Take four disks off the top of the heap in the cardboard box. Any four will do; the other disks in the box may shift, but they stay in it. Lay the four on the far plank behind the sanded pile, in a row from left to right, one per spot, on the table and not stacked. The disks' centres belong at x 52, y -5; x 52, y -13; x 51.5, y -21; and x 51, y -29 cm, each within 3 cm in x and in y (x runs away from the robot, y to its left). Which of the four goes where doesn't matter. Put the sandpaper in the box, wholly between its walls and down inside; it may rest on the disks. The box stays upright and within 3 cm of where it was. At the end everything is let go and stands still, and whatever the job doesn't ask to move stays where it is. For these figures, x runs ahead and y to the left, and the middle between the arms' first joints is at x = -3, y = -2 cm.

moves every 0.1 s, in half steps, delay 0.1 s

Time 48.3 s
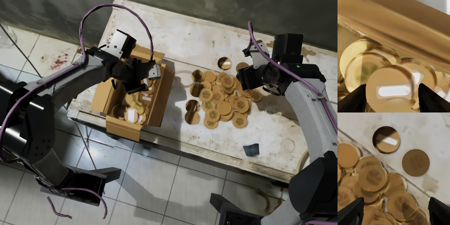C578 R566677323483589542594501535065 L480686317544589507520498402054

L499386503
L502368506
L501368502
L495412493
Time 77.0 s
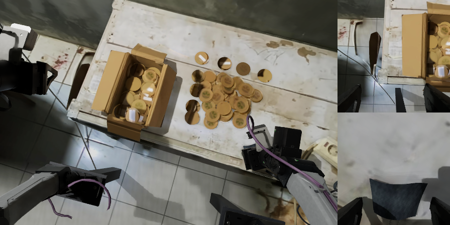C578 R574700258494597524597500526068 L424621301512586549598498480065

R498504505
R499502503
hold
hold
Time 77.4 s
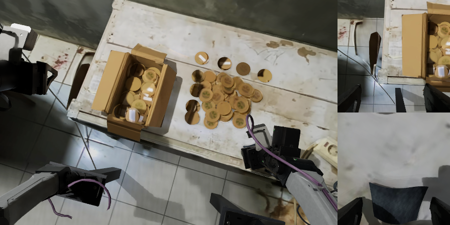C578 R574700259494597524597500524068 L424621301512586549598498480065

hold
hold
R500500500498498501495
R500500500498498501495
R500500500498498501494
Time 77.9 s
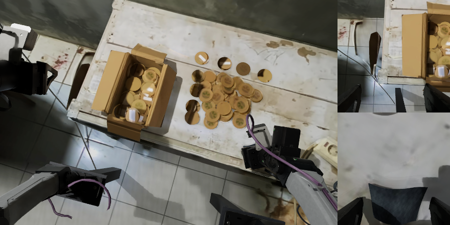C578 R574700259494597524597500524066 L424621301512586549598498480065

R499500498498498501494
R499500498498500501494
R499500498498500501494
R499500498498500501494
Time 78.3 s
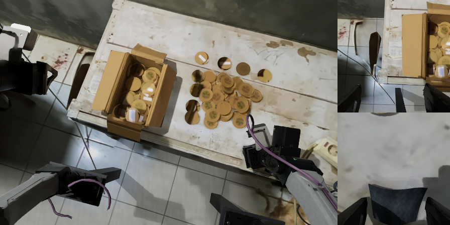C578 R574700259494597524597500524058 L424621301512586549598498480065

R499500498498498501494
R499500498498498501494
R499500498498500501494
R499500498500500500494
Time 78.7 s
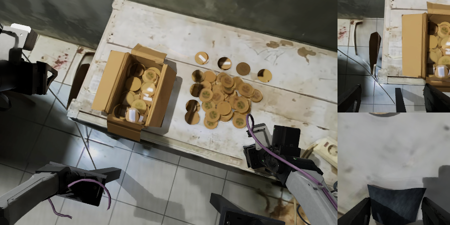C578 R574700259494597524597500524051 L424621301512586549598498480065

R499500498500500500495
R500500500500500500495
R500486500500500500507
R498474501
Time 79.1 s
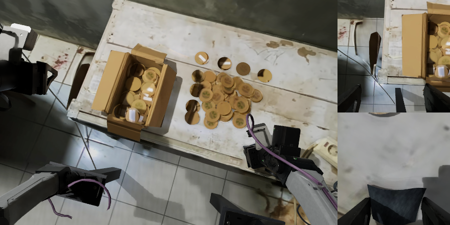C578 R574700259494597524597500524051 L424621301512586549598498480065

R494448502
R489424511
R486418519506500500500
R484426513
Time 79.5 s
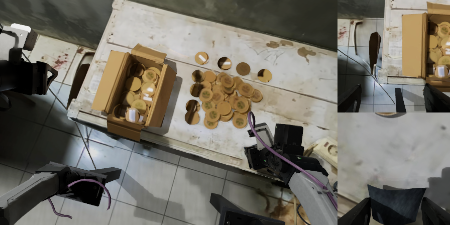C578 R573694259493597523597501525051 L424621301512586549598498480065

R489456500
R494476496
R499486498
R500486504506504498500
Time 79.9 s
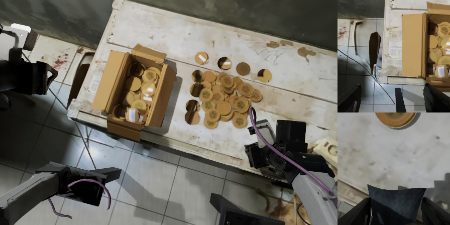C578 R571689259492598521597502525051 L424621301512586549598498480065

R502484510508502499500
R501484513508502499500
R502486510508502499500
R501490508
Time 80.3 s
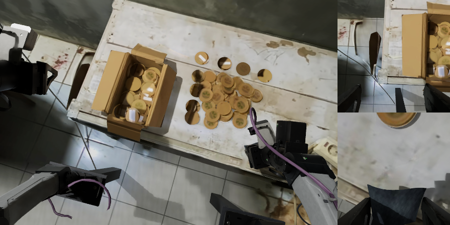C578 R571688259493597521597502525051 L424621301512586549598498480065

R503494507
R502498506
R502498506
R500498506
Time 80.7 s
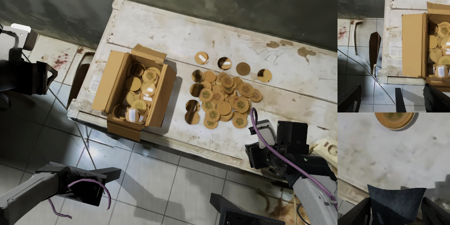C578 R571687260493597523597501524051 L424621301512586549598498480065

R500498504
hold
hold
hold
hold
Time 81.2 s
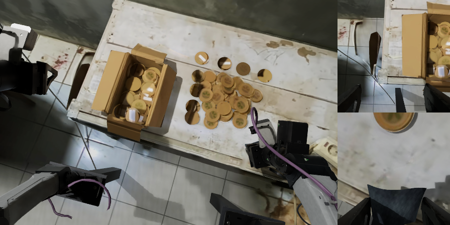C578 R571687260493597524597501524051 L424621301512586549598498480065

hold
R483492507
R467484514500496500500
R430464529500490500500
R404452536498486501500
R382448538494482502500
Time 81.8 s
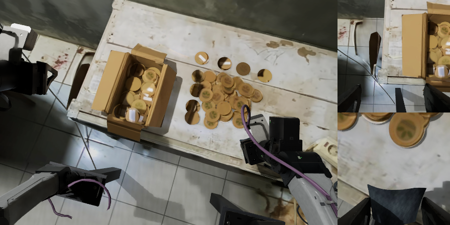C578 R563682265492596527595499530051 L424621301512586549598498480065

R376452536492482501500
R376460534489480500500
R376466534490478498500
R375474537490476498500
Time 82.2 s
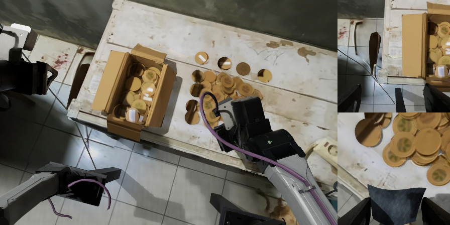C578 R539671275485595528589500545051 L424621301512586549598498480065

R374480540492474497500
R372490542492472497500
R371496543492470497500
R369506544493470494500
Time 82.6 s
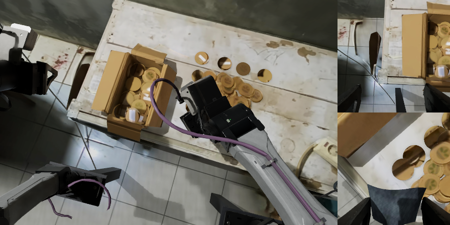C578 R515665284479594527580501559051 L424621301512586549598498480065

R369512544493470494500
R368520542493470494500
R370524541492470492500
R382544534493474494500
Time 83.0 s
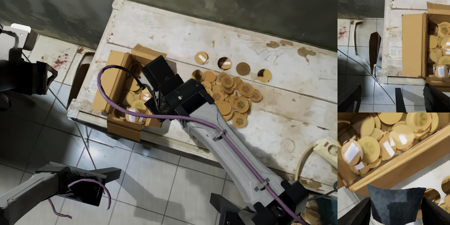C578 R489662295474593526571500571051 L424621301512586549598498480065

R394562527496478495500
R433594506491484493500
R456610503490490491500
R483612496486494488500
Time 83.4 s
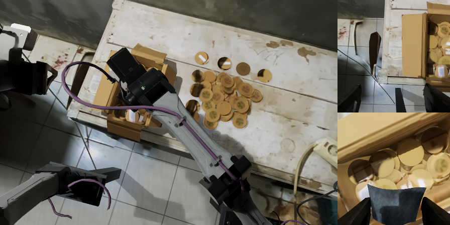C578 R471669301471592526564499577051 L424621301512586549598498480065

R490600502490496491500
R493578505493498494500
R495562504494498496500
R498552501494498496500
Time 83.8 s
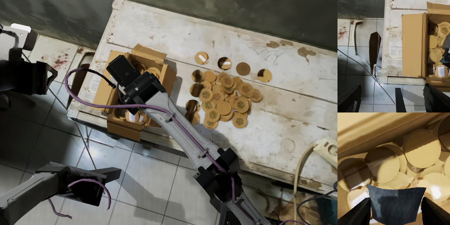C578 R469680301474594522563500577051 L424621301512586549598498480065

R501548497494498496500
R500538496494496496500
R502534495494496496500
R502532495494498496500
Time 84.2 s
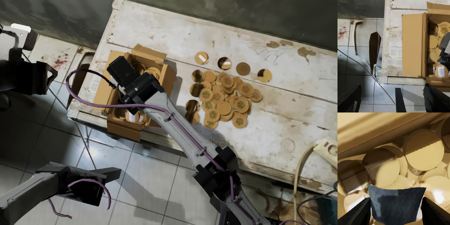C578 R469682301474594521563500577051 L424621301512586549598498480065

R502532495494498496500
R502530495495498498500
R503520497
R501510497
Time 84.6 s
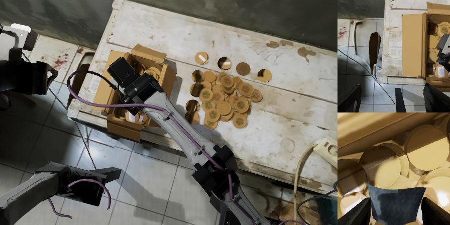C578 R469685301475595519563500578051 L424621301512586549598498480065

hold
hold
R501500502500500500514
R503502501499500498514
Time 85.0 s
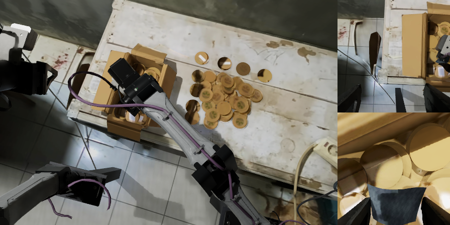C578 R469686301475595519562501578053 L424621301512586549598498480065

R503502501499500498509
hold
hold
R502494499
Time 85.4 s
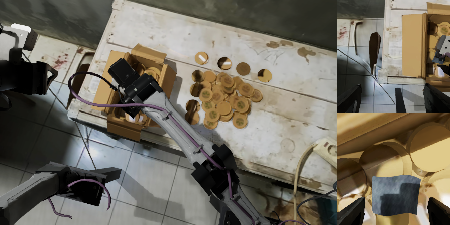C578 R469687301475595518562501578064 L424621301512586549598498480065

R502472499503500503500
R502454499506500504500
R510414494507500506500
R517370489510500509500
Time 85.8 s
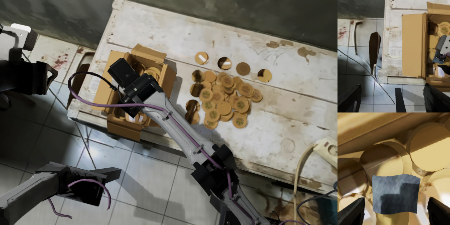C578 R469686300476595518562501578064 L424621301512586549598498480065

R528344480510500509500
R522358484513500510500
R529370477509500507500
R533404475
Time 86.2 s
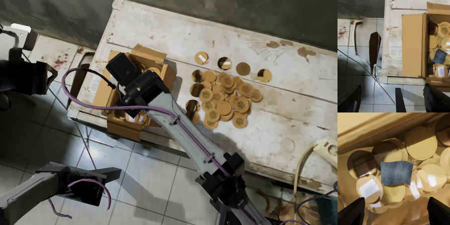C578 R471671298473594521562500579064 L424621301512586549598498480065

R538428471499500498500
R533446480
R522458486
R513462495
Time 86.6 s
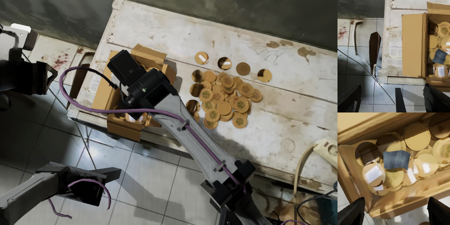C578 R474664295474594520562500579064 L424621301512586549598498480065

R507460497504502505500
R504460500504502505500
R506464500504502505500
R504468500504502505500
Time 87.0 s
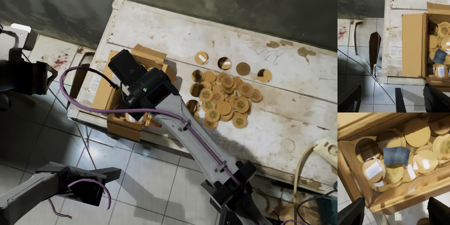C578 R476662295474595520562500579064 L424621301512586549598498480065

R504486498
R501494497
hold
R501504497
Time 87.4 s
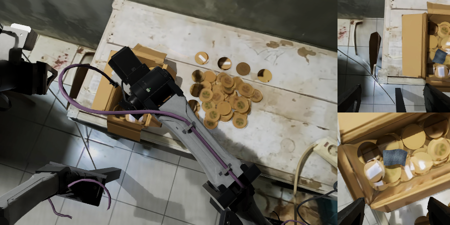C578 R476659295473594521562500579064 L424621301512586549598498480065

hold
hold
R496494502
R497494503
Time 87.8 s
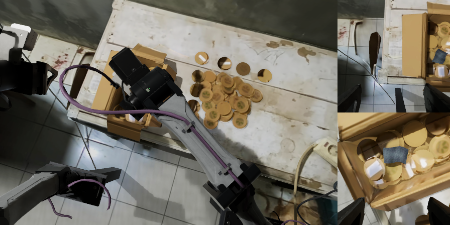C578 R477660294474594520562500579064 L424621301512586549598498480065

R497494503
R497494503
R497496503
hold
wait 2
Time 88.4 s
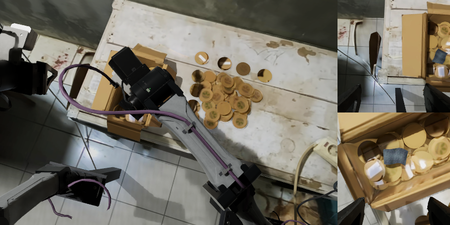C578 R476659295473594521562500579064 L424621301512586549598498480065

hold
hold
hold
hold
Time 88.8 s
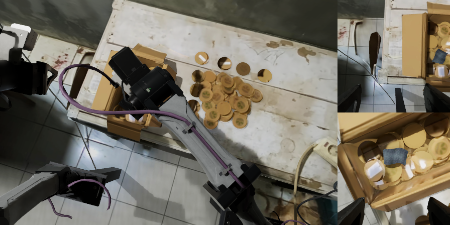C578 R476659295473594521562500578064 L424621301512586549598498480065

done
